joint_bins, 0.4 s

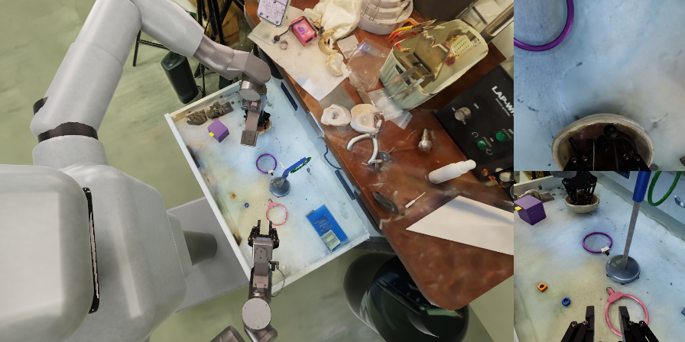R joints -28 24 -12 -120 -9 17 46, 280 -26 110, 37 78 -50, 91 -42 0, 26. L joints -85 58 123 -90 2 3 -53, 384 331 31, 0 0 -100, -86 50 0, 22. Camera 244 -56 924, 8 23 -97, 94 -34 0

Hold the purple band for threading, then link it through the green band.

128 128 128 128 128 128 128 94 122 132 127 122 128 129 121 77
